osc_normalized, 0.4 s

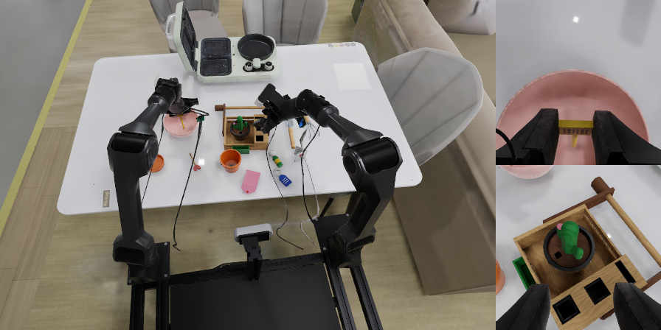R 409 -80 151, 42 54 -73, 82 -57 5, 44. L 514 215 78, 38 7 -92, 22 -97 1, 23. Camera -188 3 885, 50 -3 -87, -7 -100 -1

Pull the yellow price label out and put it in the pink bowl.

[0.131, 0.109, -0.071, -0.055, 0.052, 0.180, -0.03, 0.001, 0.002, -0.006, 0.010, -0.001, -0.007, 0.13]
